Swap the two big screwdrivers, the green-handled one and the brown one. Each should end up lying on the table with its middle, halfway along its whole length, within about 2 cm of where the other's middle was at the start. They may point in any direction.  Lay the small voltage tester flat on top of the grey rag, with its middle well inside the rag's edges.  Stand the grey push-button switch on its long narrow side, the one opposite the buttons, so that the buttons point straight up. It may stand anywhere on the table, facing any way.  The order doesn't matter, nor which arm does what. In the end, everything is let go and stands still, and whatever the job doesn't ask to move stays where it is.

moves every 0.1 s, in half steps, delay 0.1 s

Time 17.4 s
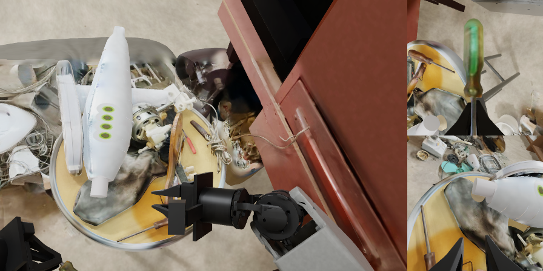C558 R501624296416547527504455589022e614608196 L468631267560580510433556452005e399569161

R496462591482554534500e465510506
R509474592479556530500e464510505
R519486592476558527500e461510506
R530500587473558524500e459510505
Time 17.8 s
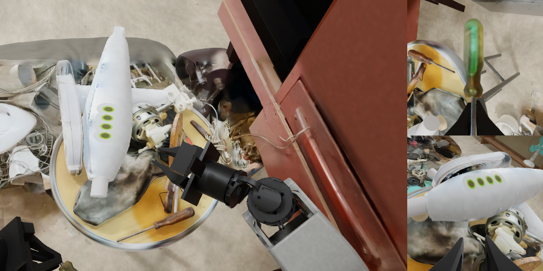C558 R503618315424535554548475584022e607610197 L468631267560580510433556452005e399569161

R537514575471556519500e459508505
R541526564468554515500e459508505
R543538549466550510500e461506506
R541546538465546506500e460506508
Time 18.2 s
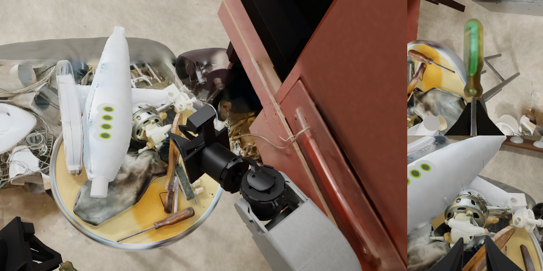C558 R512624328445543572579498561022e601611198 L468631267560580510433556452005e399569161

R536548523467540502500e463506507
R530548512468534500500e463504507
R525544501468528498500e465504506
R520540497471524497500e470504505
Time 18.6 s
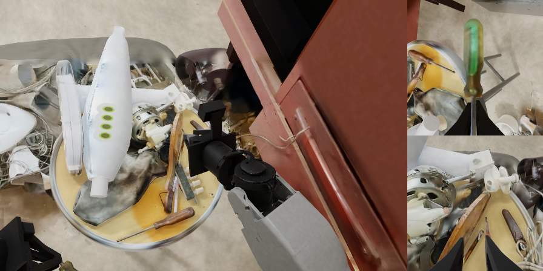C558 R520635330464561570592510538022e595612199 L468631267560580510433556452005e399569161

R515532495477518497500e474502505
R509526493482514497500e479502504
R509518495486510497500e484502502
R503508497492506499500e488500502
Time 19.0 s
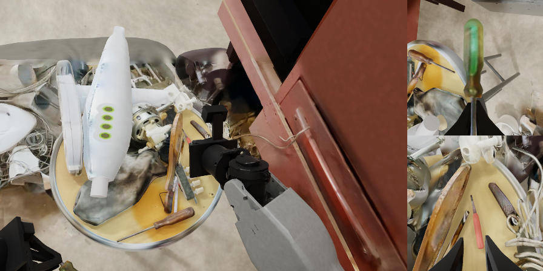C558 R523641328473572564596512527022e591612200 L468631267560580510433556452005e399569161

Re491500501
R499498504
R499498504
R499498504
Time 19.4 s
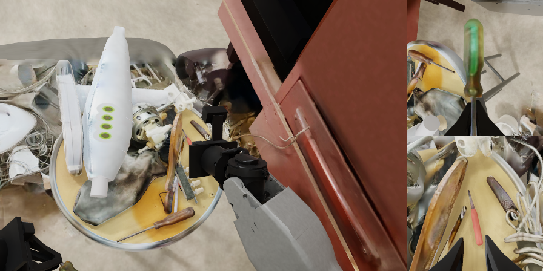C558 R523642328474573563596513526022e590612200 L468631267560580510433556452005e399569161

R499496504
R499496504
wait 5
R500514506e504500506
R499536519e502500516
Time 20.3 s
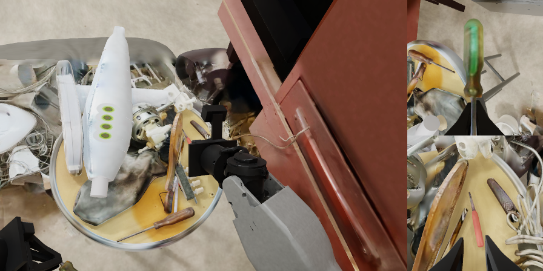C558 R523642329474573564596513525022e590612201 L468631267560580510433556452005e399569161

R500544522e501502520
R501524513e501500513
R502506505
R507502509
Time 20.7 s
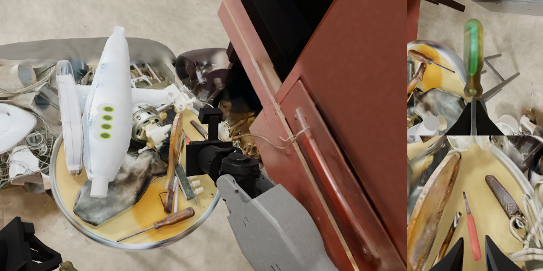C558 R522647331474573563596513524022e589612202 L469631267560580510433556452005e399569161

R505504504
hold
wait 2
R499500502500500500486
R501500503500500500486
